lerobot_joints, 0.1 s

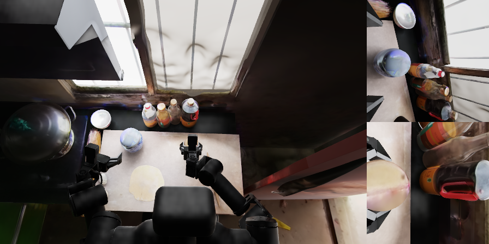R joints -9 -17 42 -106 -57 37 -61, 443 -42 101, 71 0 -71, 0 -100 0, 75. L joints 22 9 25 -151 -12 71 -51, 361 332 260, 78 -23 -58, -26 -97 3, 107. Camera 77 7 1286, 39 0 -92, 2 -100 1
{"right_j1.pos": -9.2, "right_j2.pos": -17.0, "right_j3.pos": 41.7, "right_j4.pos": -105.7, "right_j5.pos": -57.1, "right_j6.pos": 37.3, "right_j7.pos": -60.9, "right_grip.pos": 71, "left_j1.pos": 21.7, "left_j2.pos": 8.8, "left_j3.pos": 25.2, "left_j4.pos": -150.8, "left_j5.pos": -12.4, "left_j6.pos": 71.2, "left_j7.pos": -51.0, "left_grip.pos": 100}

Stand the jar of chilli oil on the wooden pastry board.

{"right_j1.pos": -9.2, "right_j2.pos": -17.0, "right_j3.pos": 41.7, "right_j4.pos": -105.6, "right_j5.pos": -57.1, "right_j6.pos": 37.3, "right_j7.pos": -60.9, "right_grip.pos": 57, "left_j1.pos": 21.7, "left_j2.pos": 8.8, "left_j3.pos": 25.2, "left_j4.pos": -150.8, "left_j5.pos": -12.4, "left_j6.pos": 71.2, "left_j7.pos": -51.0, "left_grip.pos": 100}
